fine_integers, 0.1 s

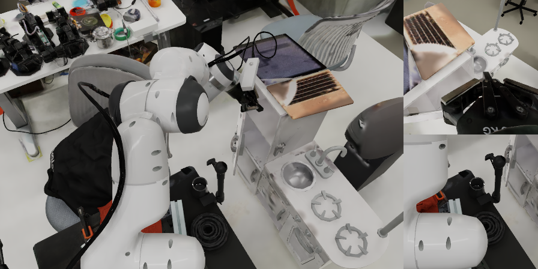R 584 385 250, 54 -45 -71, -66 -75 -3, 0. Camera 27 -209 1260, 26 49 -83, 89 -46 0
58360,38492,24953,25182,-9748,10552,13

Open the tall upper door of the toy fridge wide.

59965,41817,23250,25189,-9590,10102,0
